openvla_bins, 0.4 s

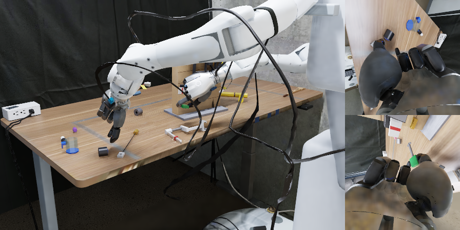R 49 -38 1393, -43 31 85, 90 9 43, 23, tips -78 -147 222, -77 -179 224, -38 -138 130, -17 -140 127, 0 -149 119. L -203 71 1137, -47 87 14, -31 -31 90, 41, tips -58 145 220, -59 196 221, -22 149 125, -2 151 121, 15 158 110. Camera 496, 0 -95 -32

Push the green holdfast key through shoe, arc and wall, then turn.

164 101 131 124 97 146 0 128 128 128 128 128 128 128 128 128 128 128 128 128 128 128 128 128 128 128 128 128 118 128 128 128 128 128 128 128 128 128 128 128 128 128 128 128
